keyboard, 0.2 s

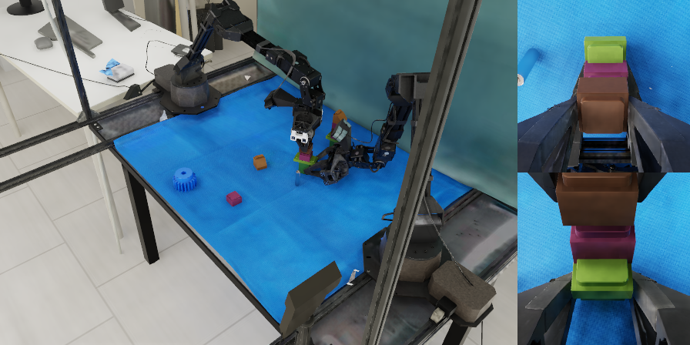R 146 873 1070, -84 42 34, 38 1 93, 31. L 132 797 1075, 0 100 -1, 38 1 93, 31. Camera 891, 0 64 77, 100 0 0

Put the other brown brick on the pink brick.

R> x15 L> f2 x14
